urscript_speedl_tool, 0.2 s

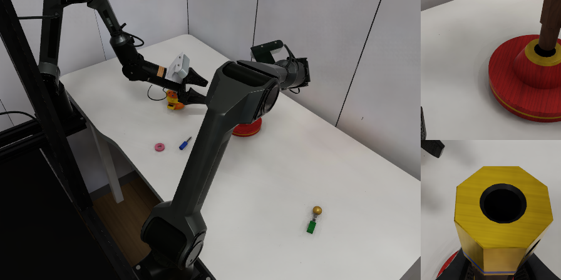R 108 550 802, -40 62 68, 86 0 51, 22. L -17 605 850, 91 41 4, 4 0 -100, 83. Camera 702, 0 69 72, 100 0 0

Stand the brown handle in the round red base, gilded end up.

speedl(in_tool([-0.006, -0.004, 0.006, 0.01, 0.02, 0.02]), a=5) # right
rq_move(225) # right
speedl(in_tool([0.000, 0.000, 0.000, 0.00, 0.00, 0.00]), a=5) # left
rq_move(41) # left
